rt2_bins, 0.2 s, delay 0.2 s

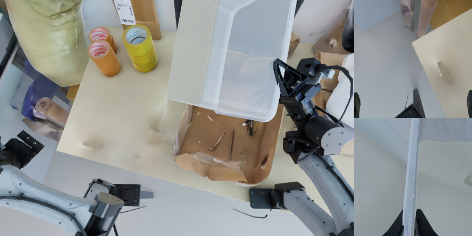R 280 -190 439, 55 57 61, 48 38 -79, 10. L 96 484 292, 31 41 -86, 80 -60 0, 98. Camera 2 -4 852, 35 8 -93, 2 -100 -7

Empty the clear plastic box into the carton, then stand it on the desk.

0 128 128 128 128 128 128 255 128 128 128 128 128 128 0
